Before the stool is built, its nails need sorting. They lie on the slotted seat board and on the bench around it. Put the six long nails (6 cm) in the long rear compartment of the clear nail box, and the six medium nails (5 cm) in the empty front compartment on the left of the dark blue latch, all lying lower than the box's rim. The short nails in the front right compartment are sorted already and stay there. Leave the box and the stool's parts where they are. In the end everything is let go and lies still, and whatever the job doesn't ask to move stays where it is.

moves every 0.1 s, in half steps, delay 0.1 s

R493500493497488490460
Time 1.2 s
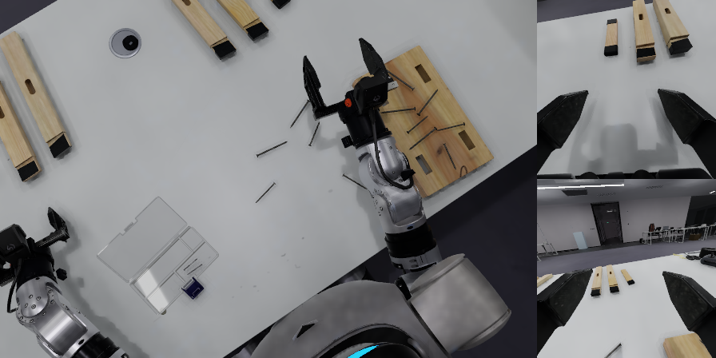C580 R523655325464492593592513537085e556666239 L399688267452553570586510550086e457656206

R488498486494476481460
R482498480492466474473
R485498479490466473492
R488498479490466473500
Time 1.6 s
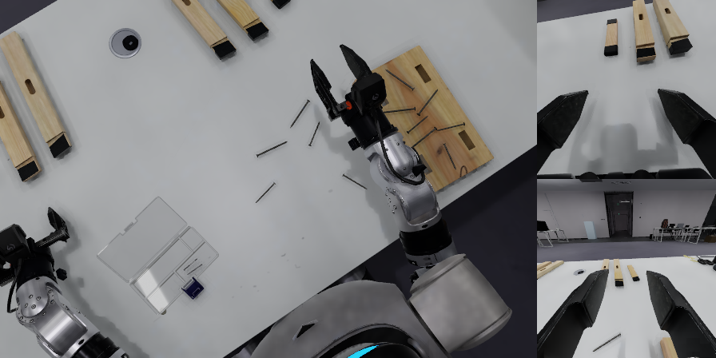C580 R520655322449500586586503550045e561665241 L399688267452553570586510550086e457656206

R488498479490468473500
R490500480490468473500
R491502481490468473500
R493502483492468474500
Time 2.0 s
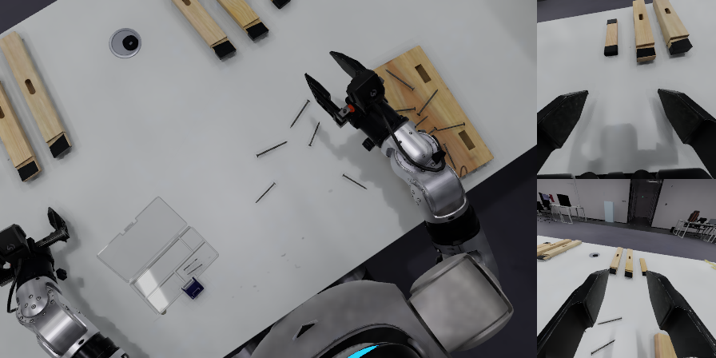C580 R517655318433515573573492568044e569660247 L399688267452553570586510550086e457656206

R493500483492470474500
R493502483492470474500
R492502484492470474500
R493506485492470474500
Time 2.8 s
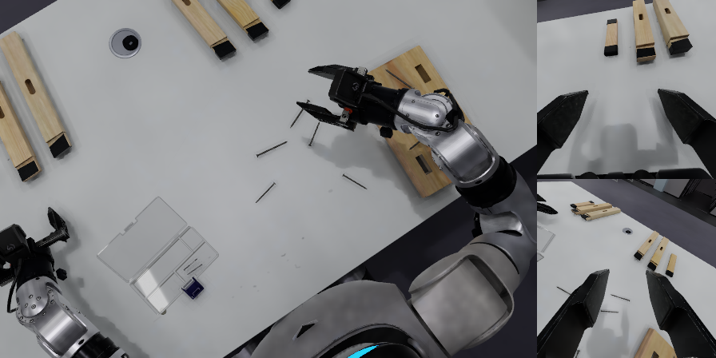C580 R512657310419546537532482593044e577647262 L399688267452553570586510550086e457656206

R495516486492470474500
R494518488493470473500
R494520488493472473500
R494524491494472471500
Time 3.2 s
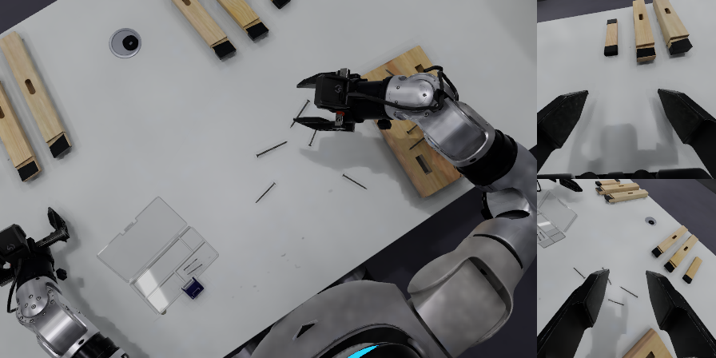C580 R509660306422561516508485598044e577639269 L399688267452553570586510550086e457656206

R495528489493472473500
R497532490493472473500
R497536490494472471500
R499544492494470471500
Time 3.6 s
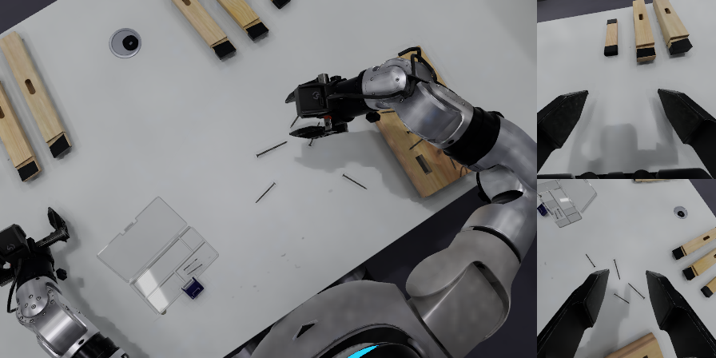C580 R507665301432574497485490598044e573635275 L399688267452553570586510550086e457656206

R497550493494470471500
R498556496496476475500
R500552500498482479500
R500544503499486484500
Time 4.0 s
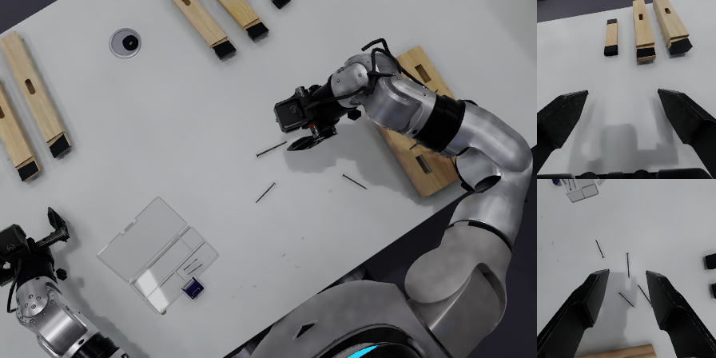C580 R505675298448583481464499593044e566635280 L399688267452553570586510550086e457656206

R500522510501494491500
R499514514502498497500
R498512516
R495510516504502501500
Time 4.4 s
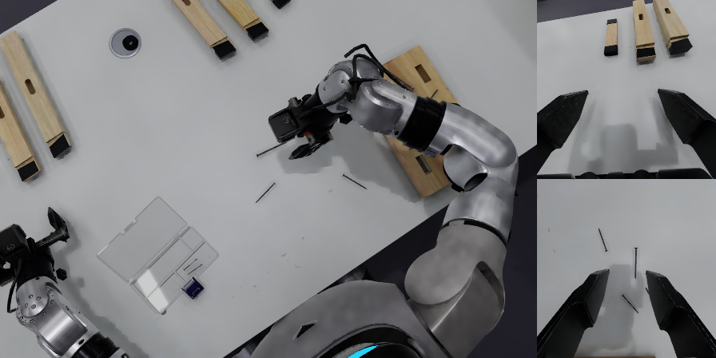C580 R506682296455586475458504591044e563637281 L399688267452553570586510550086e457656206

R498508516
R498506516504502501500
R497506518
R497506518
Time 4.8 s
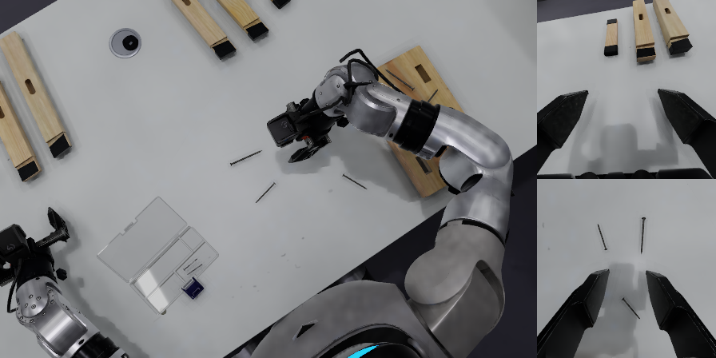C580 R506685295457586474456505590044e562638280 L399688267452553570586510550086e457656206

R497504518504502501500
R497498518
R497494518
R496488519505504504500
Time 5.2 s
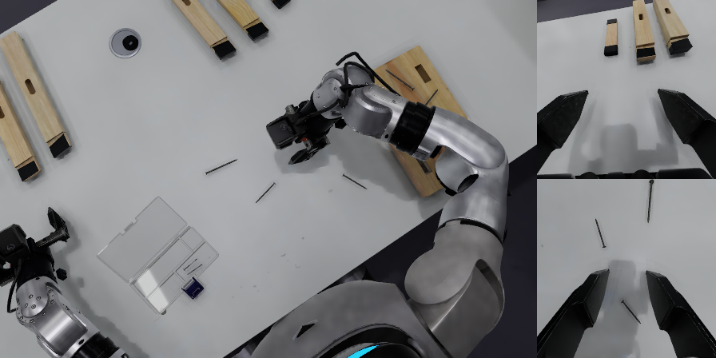C580 R506688295458587474455505589044e561639280 L399688267452553570586510550086e457656206

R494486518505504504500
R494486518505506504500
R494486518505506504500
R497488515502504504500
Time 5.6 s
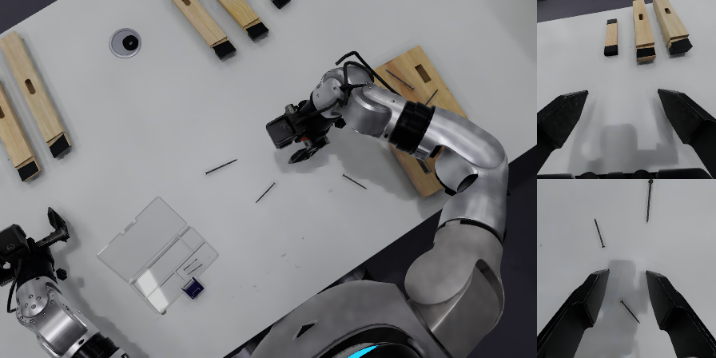C580 R506687296458587475456505590044e561639280 L399688267452553570586510550086e457656206

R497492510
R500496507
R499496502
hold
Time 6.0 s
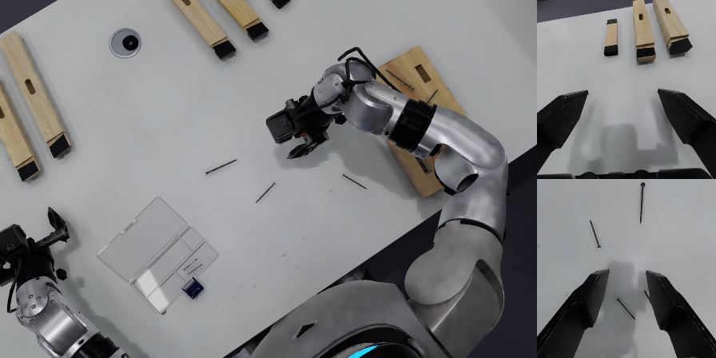C580 R505686297456587476457503590044e561639281 L399688267452553570586510550086e457656206

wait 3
R482484494
R463466490
R444470482500502500500
R438486473
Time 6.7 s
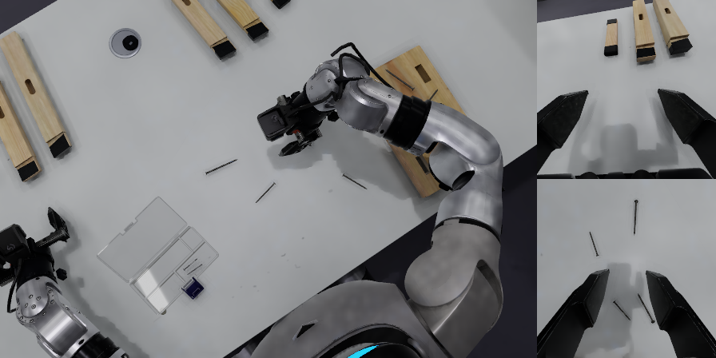C580 R500682297455586477457501590044e559638282 L399688267452553570586510550086e457656206

R462502477
R469510485
R467512484
R460512483500502497500
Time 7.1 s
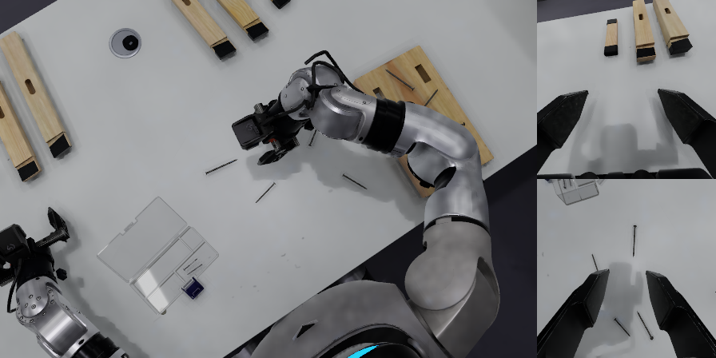C580 R492680293455586476457503590044e552639283 L399688267452553570586510550086e457656206

R479512492
R485516494
R486520495
R485520494
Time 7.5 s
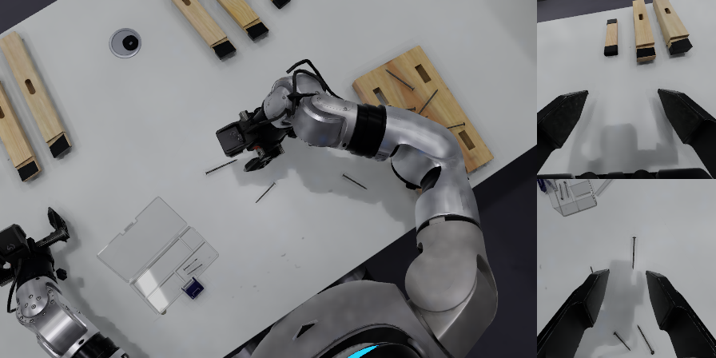C580 R487682291455586476458503591044e548640283 L399688267452553570586510550086e457656206

R488518496
R486514495
R487514493
R487514493
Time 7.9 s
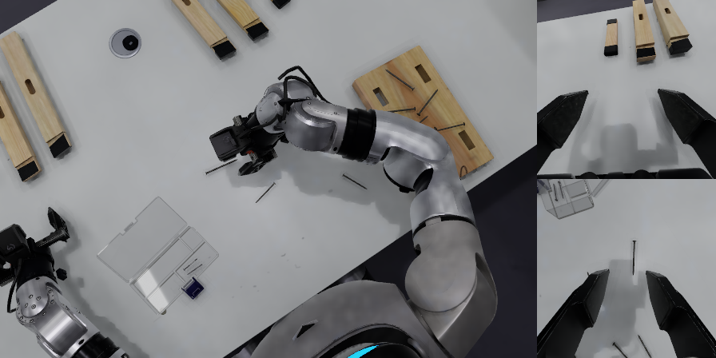C580 R485684290455586476459504591044e545641283 L399688267452553570586510550086e457656206

R489512495
R494510498
R498506499
R497504498
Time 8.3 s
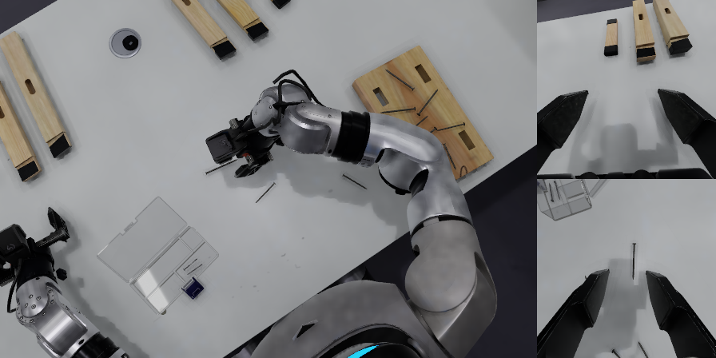C580 R484686290455586477459504591044e544642282 L399688267452553570586510550086e457656206

R497504498
R498504496
hold
hold
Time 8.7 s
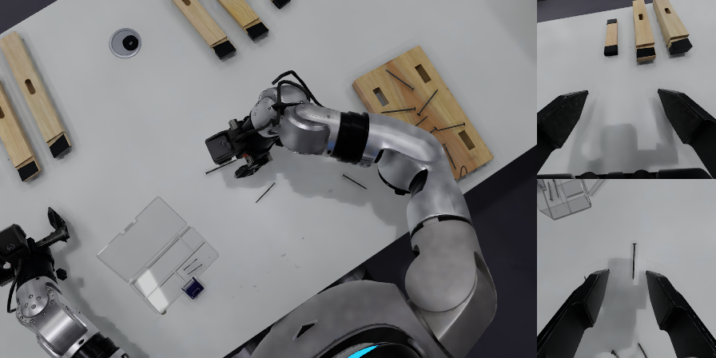C580 R484686290456587477459503591044e544642282 L399688267452553570586510550086e457656206

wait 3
R483518503500500500494
R468536506501500498494
R477538508501502498489
R496534512502504497489
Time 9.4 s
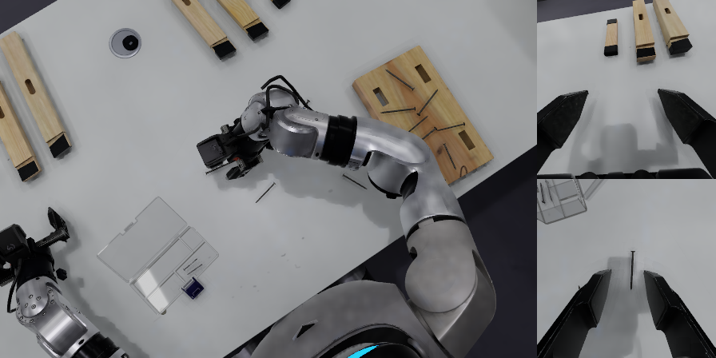C580 R480689289456586476458503591037e540644281 L399688267452553570586510550086e457656206

R504524508501502498489
R504522501500500500489
R504520501500500500489
R503522500498500499491
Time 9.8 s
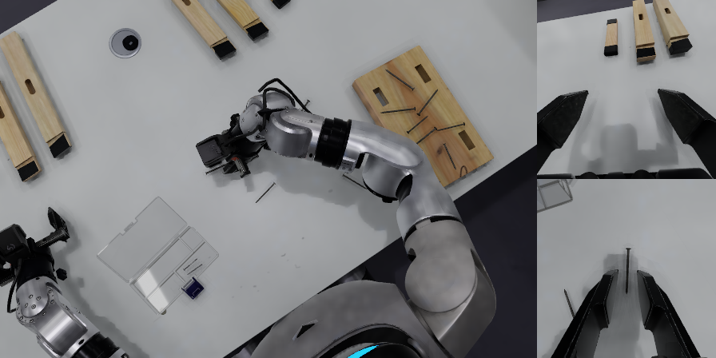C580 R480693290456587478458502591020e539645280 L399688267452553570586510550086e457656206

R504516501498502499490
R504510501500502497492
R507510500500502497494
R509510501498502496495
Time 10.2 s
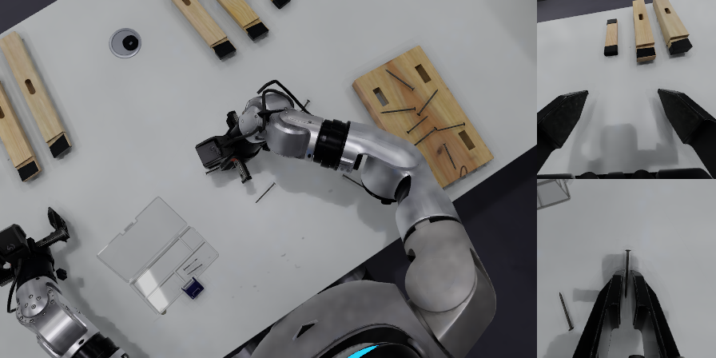C580 R479694290455586477457501590005e539645280 L399688267452553570586510550086e457656206

R509510501
R509510501
R509510501
R507510500
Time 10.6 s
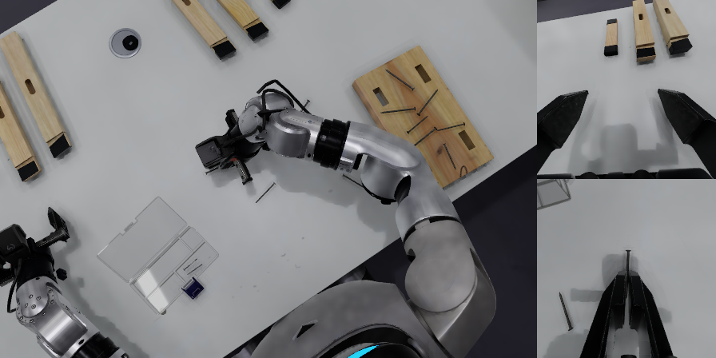C580 R479694290455586477457501590001e539645280 L399688267452553570586510550086e457656206

R502468487500502497504
R498428476
R493434475
R489460482
R495486494
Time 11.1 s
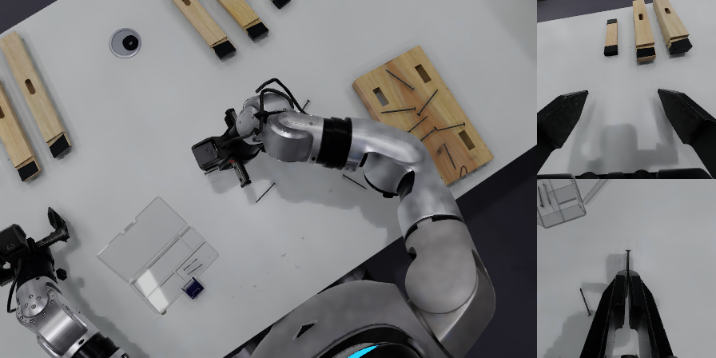C580 R479687288457588479459502591001e539643282 L399688267452553570586510550086e457656206

R495488496
R494490498
R494490498
R496492499
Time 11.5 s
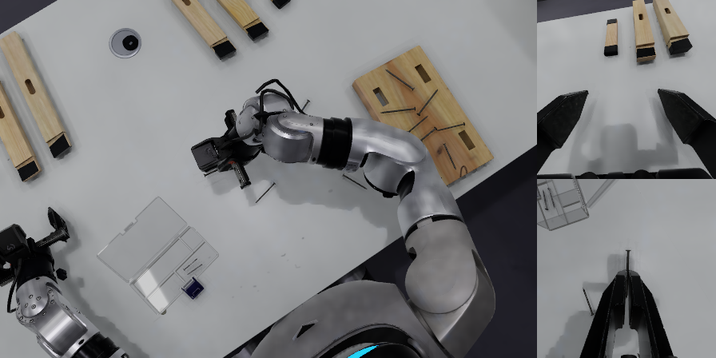C580 R479687288457588478459502591002e539643282 L399688267452553570586510550086e457656206

R497494500
R497496500
hold
hold
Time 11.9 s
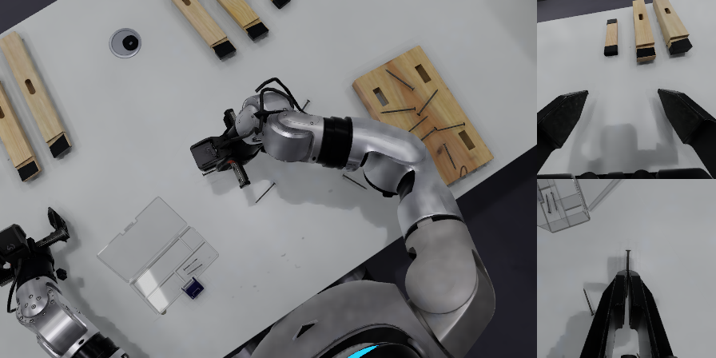C580 R479686288456587478459502591002e539642282 L399688267452553570586510550086e457656206

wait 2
R487486483502496501500
R473472466503492502500
R463474449505486504500
R462486443506484502500
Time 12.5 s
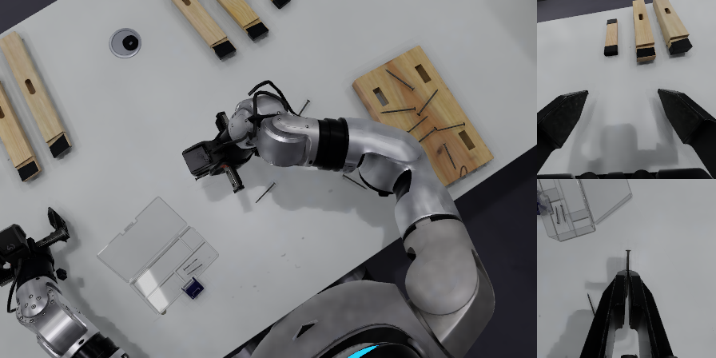C580 R475682284455586477455500590002e537642282 L399688267452553570586510550086e457656206

R464498441509484501500
R465502443510484503500
R466504441510486503500
R466504441510484503500
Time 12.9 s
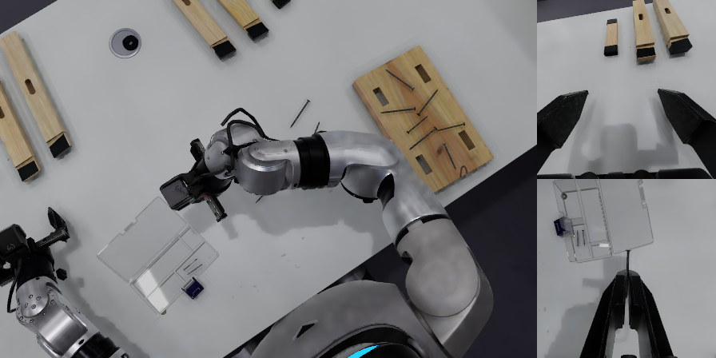C580 R468680273455586475446496584002e530642280 L399688267452553570586510550086e457656206

R469506440510484503500
R471508442510484503500
R483508463507492500500
R484508468507492500500
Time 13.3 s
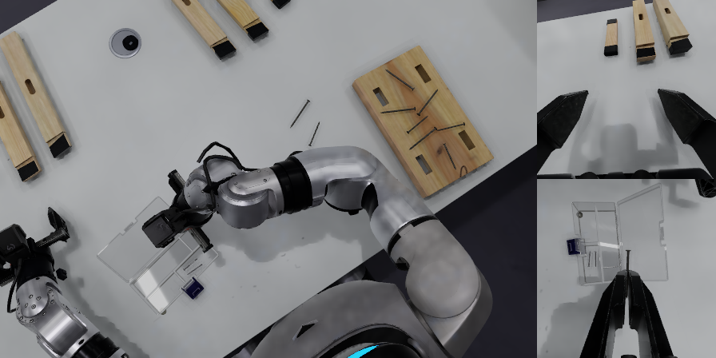C580 R462680262455586474438491578002e524643276 L399688267452553570586510550086e457656206

R485512469507492500500
R484512464508490503500
R491510479506494502500
R493512483504496501500
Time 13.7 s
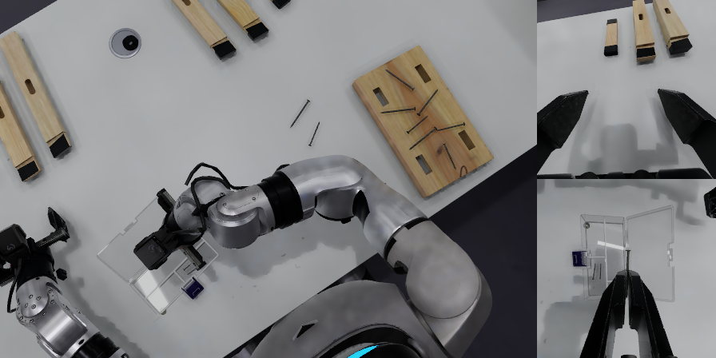C580 R459681256455586474434488574002e521644274 L399688267452553570586510550086e457656206

R494514481504496501500
R494514481
R496514485504496501500
R495516486
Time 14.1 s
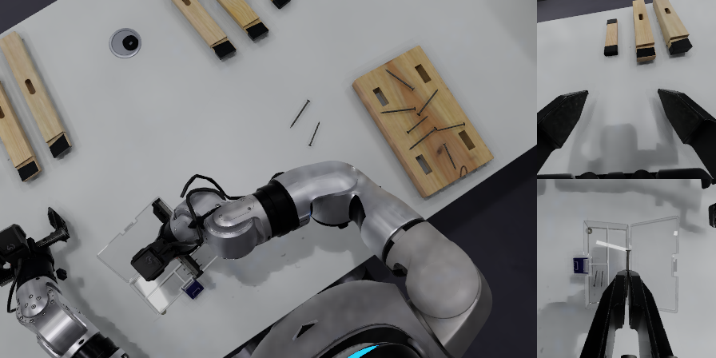C580 R458682253455585474433486573002e519644272 L399688267452553570586510550086e457656206

R496516485503496500500
R496514485
R498512489
R500510493
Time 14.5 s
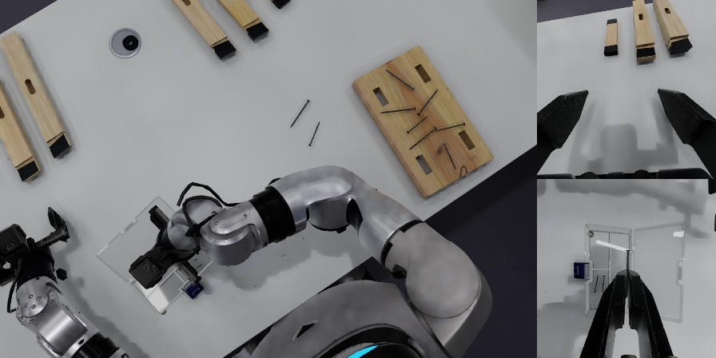C580 R457683251455586474431485571002e518645271 L399688267452553570586510550086e457656206

R501508496
R501508496
R502508497
R502506497
R501504498
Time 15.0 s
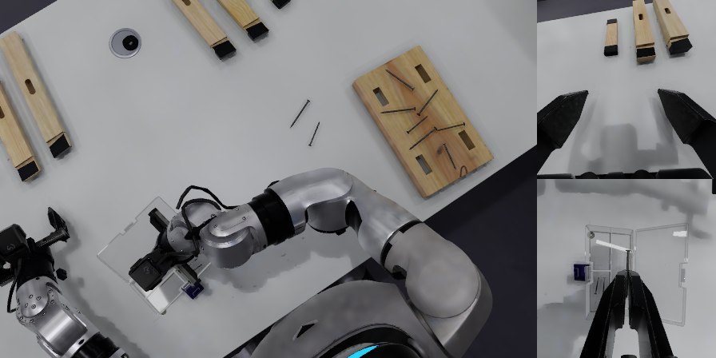C580 R456684250455586474431485571002e518645270 L399688267452553570586510550086e457656206

hold
hold
R500512500502498501500
R501520498
